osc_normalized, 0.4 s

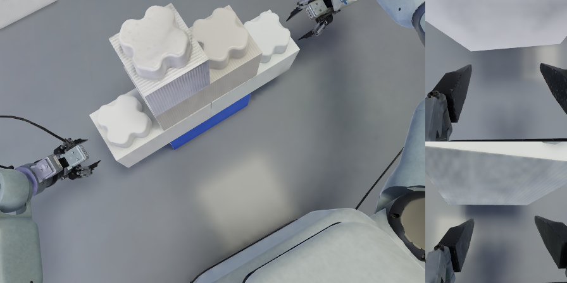R 533 -445 249, 16 54 -83, 97 7 23, 65. L 499 249 246, 21 -52 -83, -97 -5 -22, 67. Camera 161 50 1336, 17 -10 -98, -49 -87 0

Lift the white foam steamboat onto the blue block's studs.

[0.011, -0.178, 0.257, 0.000, 0.000, -0.006, -1.00, 0.000, 0.186, 0.257, -0.005, -0.004, -0.004, -1.00]
